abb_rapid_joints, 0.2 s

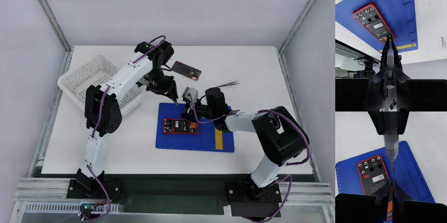R joints 29 98 40 26 -31 -17, 318 -38 56, 37 81 -46, 90 -43 -3, 9. L joints -32 126 123 -83 15 -99, 338 6 154, -10 -26 -96, 92 -39 1, 14. Camera -157 15 946, 48 1 -88, 2 -100 -1
T_ROB_R: MoveAbsJ [29.1,98.4,40.2,25.6,-31.3,-17.4], vmax, fine, tool0;
T_ROB_R: g_MoveTo 8.5;
T_ROB_L: MoveAbsJ [-32.2,125.6,123.0,-82.9,15.4,-99.5], vmax, fine, tool0;
T_ROB_L: g_MoveTo 13.9;

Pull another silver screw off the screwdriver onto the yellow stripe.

T_ROB_R: MoveAbsJ [26.3,95.3,42.2,11.9,-26.5,-20.5], vmax, fine, tool0;
T_ROB_R: g_MoveTo 3.9;
T_ROB_L: MoveAbsJ [-36.9,117.7,112.6,-77.5,5.5,-104.7], vmax, fine, tool0;
T_ROB_L: g_MoveTo 0.0;
